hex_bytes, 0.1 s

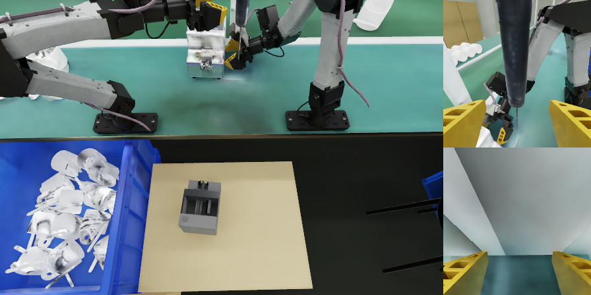R 26 657 727, -89 45 4, 5 2 100, 67. L -10 381 606, 91 15 38, 38 0 -92, 65. Camera 691, 0 89 46, 100 0 0

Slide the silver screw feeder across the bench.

7D57EF7F57FD7D98224AE8008008008008008004D1
